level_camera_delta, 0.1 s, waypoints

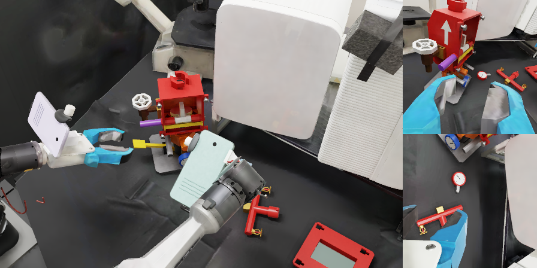R 79 912 599, 2 80 60, 44 -55 71, 58. L -185 897 695, 80 36 48, 56 -17 -81, 45. Camera 1119, 0 78 63, 100 0 0

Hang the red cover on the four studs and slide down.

R519516478496502498499 L510495480499505495494
